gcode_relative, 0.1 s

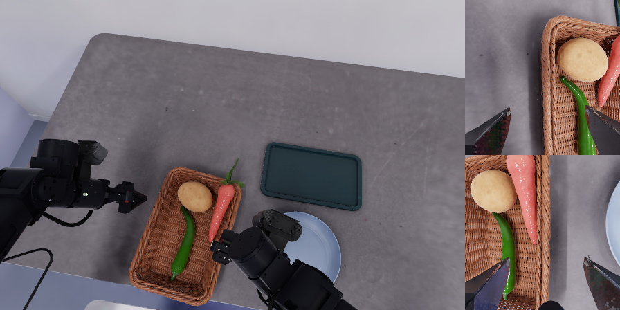R 232 -4 128, 38 38 -84, -12 -88 -45, 69. L 302 248 130, 28 -48 -83, -12 -88 47, 69. Camera 132 -2 773, 43 6 -90, 14 -99 0

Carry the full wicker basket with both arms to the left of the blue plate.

M2
